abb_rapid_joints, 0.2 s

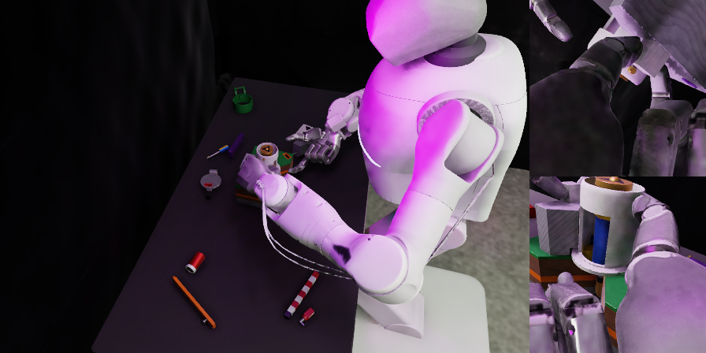R joints -3 -32 60 114 16 -29 -23, 351 -22 128, 65 70 29, 23 -54 81, 81, tips -61 -47 202, -59 -144 201, -28 -77 98, -6 -78 91, 12 -85 82. L joints 41 -56 31 103 -89 0 -1, 421 63 140, -5 -73 -68, 100 -7 1, 17, tips -45 84 194, -44 109 194, -26 79 99, -6 81 93, 13 87 83. Camera 227 890 994, 16 -67 -72, -97 -22 0
T_ROB_R: MoveAbsJ [-3.5,-32.5,59.7,114.0,15.6,-28.9,-22.7], vmax, fine, tool0;
T_ROB_R: g_MoveTo 81.0;
T_ROB_R: Set_thumb [-61.3,-46.8,201.6];
T_ROB_R: Set_index [-59.4,-143.7,200.9];
T_ROB_R: Set_middle [-28.0,-77.1,98.0];
T_ROB_R: Set_ring [-6.4,-77.6,91.5];
T_ROB_R: Set_little [12.3,-84.7,81.7];
T_ROB_L: MoveAbsJ [41.0,-55.8,30.6,103.3,-89.3,0.3,-1.4], vmax, fine, tool0;
T_ROB_L: g_MoveTo 16.9;
T_ROB_L: Set_thumb [-44.6,83.9,193.7];
T_ROB_L: Set_index [-44.2,108.9,193.7];
T_ROB_L: Set_middle [-26.3,79.3,99.1];
T_ROB_L: Set_ring [-6.1,81.5,93.5];
T_ROB_L: Set_little [12.8,86.6,83.1];

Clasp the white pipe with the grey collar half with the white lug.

T_ROB_R: g_MoveTo 83.4;
T_ROB_R: Set_thumb [-61.3,-46.9,201.7];
T_ROB_R: Set_index [-59.2,-143.2,201.0];
T_ROB_L: MoveAbsJ [41.6,-55.6,30.1,104.1,-90.4,1.1,-3.5], vmax, fine, tool0;
T_ROB_L: g_MoveTo 0.0;
